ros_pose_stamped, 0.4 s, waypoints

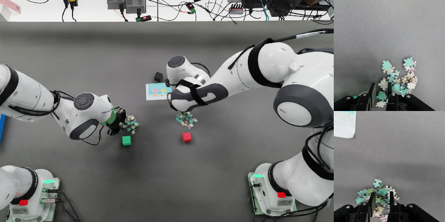R 348 -149 39, -14 -18 -97, 21 -97 15, 27. L 271 164 32, 8 -21 -97, 88 -44 17, 25. Camera -80 -29 1024, 40 -3 -92, -3 -100 2
right_pose: {position: {x: 0.3483, y: -0.1493, z: 0.0392}, orientation: {x: 0.988, y: 0.100, z: -0.080, w: 0.082}}
right_gripper: {position: 0.0269}
left_pose: {position: {x: 0.2711, y: 0.1641, z: 0.0319}, orientation: {x: 0.849, y: 0.516, z: -0.019, w: 0.111}}
left_gripper: {position: 0.0246}

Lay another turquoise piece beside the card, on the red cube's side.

right_pose: {position: {x: 0.3500, y: -0.1474, z: 0.0364}, orientation: {x: 0.988, y: 0.103, z: -0.081, w: 0.082}}
right_gripper: {position: 0.0275}
left_gripper: {position: 0.0238}
